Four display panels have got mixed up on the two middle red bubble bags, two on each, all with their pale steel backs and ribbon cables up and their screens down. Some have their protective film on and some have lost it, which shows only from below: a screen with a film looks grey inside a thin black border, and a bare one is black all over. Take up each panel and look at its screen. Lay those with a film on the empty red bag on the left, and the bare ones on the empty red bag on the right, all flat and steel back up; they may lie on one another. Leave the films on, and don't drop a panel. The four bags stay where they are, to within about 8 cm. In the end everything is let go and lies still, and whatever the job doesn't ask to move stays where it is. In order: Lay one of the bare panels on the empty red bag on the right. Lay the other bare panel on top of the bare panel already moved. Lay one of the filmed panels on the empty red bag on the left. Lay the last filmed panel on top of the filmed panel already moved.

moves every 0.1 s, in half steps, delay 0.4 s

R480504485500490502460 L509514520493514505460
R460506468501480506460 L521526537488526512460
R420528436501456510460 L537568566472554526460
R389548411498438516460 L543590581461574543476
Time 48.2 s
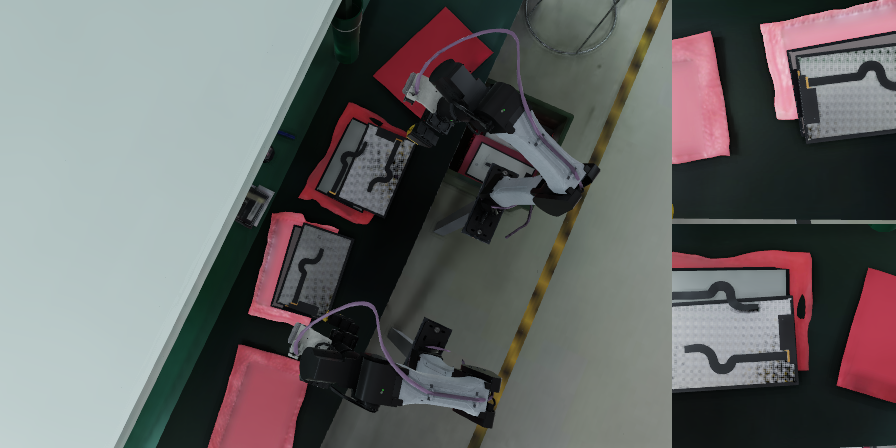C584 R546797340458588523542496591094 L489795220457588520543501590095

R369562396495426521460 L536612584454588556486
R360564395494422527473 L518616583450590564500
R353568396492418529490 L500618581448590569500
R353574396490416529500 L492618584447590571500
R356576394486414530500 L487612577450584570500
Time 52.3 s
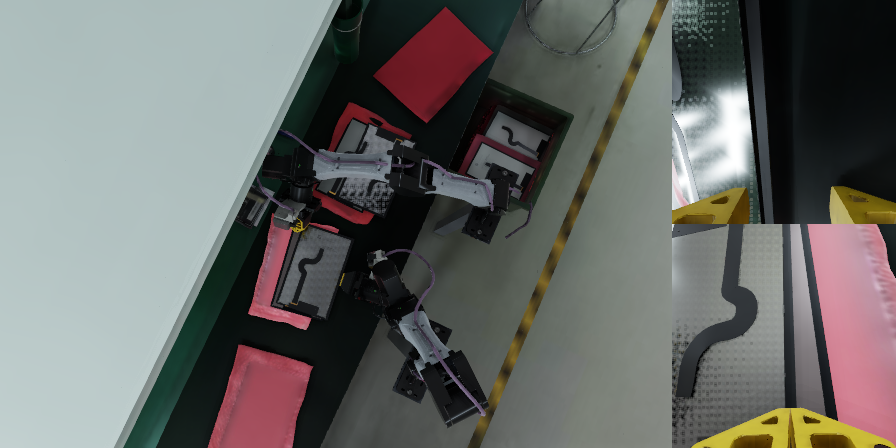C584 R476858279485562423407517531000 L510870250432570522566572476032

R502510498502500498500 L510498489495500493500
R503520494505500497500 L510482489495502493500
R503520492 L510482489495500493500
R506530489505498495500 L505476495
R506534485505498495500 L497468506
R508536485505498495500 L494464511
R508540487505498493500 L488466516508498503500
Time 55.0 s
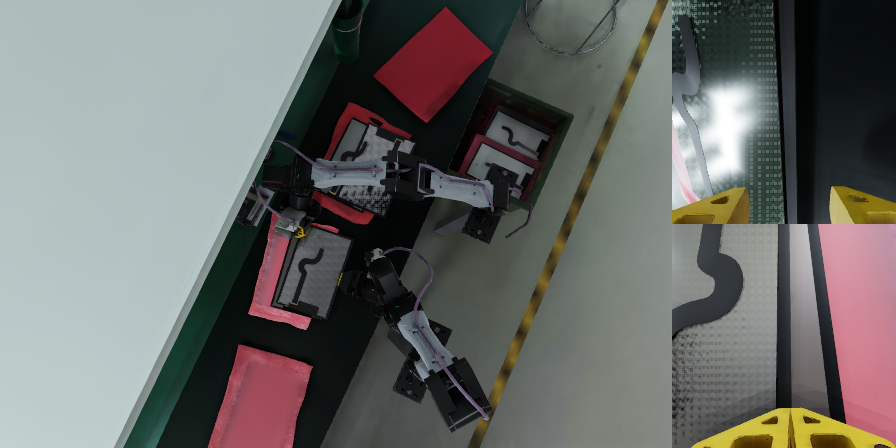C584 R477867277488567427406515530000 L509866250434573520568569474032

R504506499 L502504498
R504506499 L502504498
R504506499 L503504496
R504506499 L503504496
R502506498 L503504496
R504506501 L503504496
R504506501 L503504496
R502506500 L502502498
R502506500 L500502498
R502504500
R502504500
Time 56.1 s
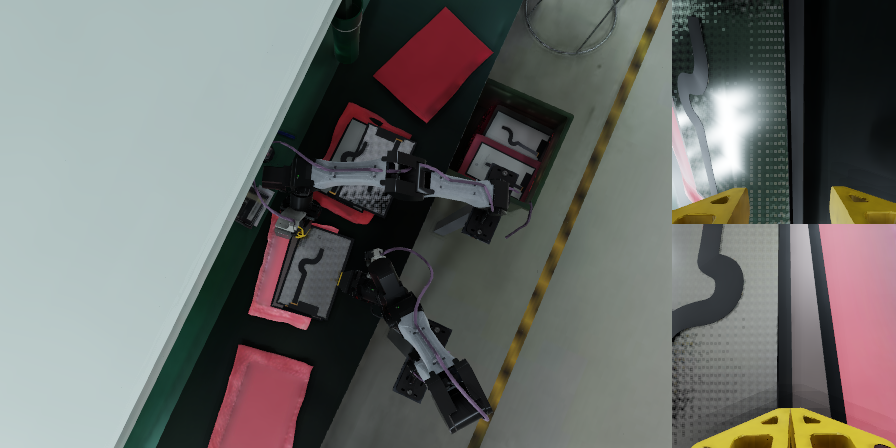C584 R477867276488567427406515530000 L509866250434572521568569475032

R502508500 L492504503
R502510502 L483506506
R502510502 L477512507
R502510502 L477518509
R502510502 L478514513
R502510502 L477510517
R502510502 L477504517
R502510502 L479502517
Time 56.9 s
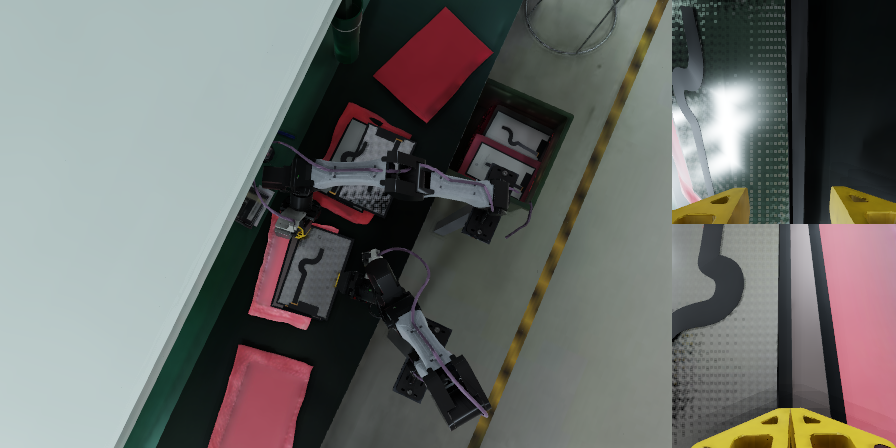C584 R477867276488567426406516530000 L507867249434572519568569475032

R502510502 L479496519
R502510502 L479494519
R502510502 L475486521
R502510502 L473478522502502502500
R502510502 L475466521505502509500
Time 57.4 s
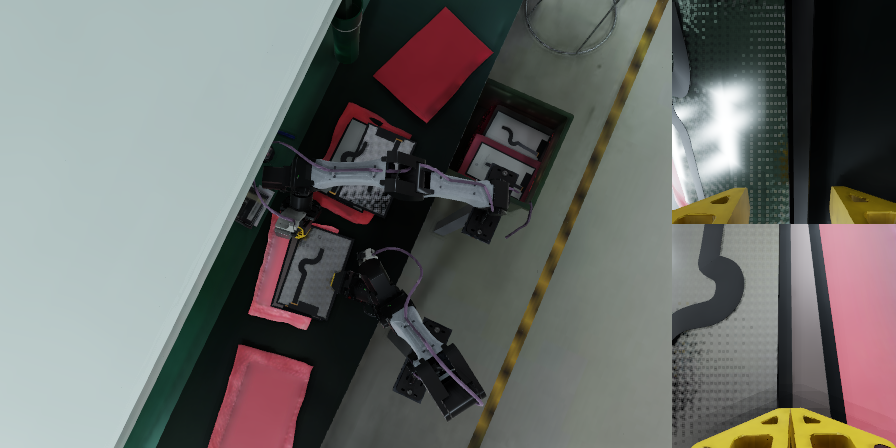C584 R477867276488566426406516530000 L504870250434573519568569475032

R502510502 L475456519506502515500
R501510504 L475440521511502524500
R501510504 L473426520514500532500
R501510504 L471416520518500545500
R501510504 L469416522521498553500
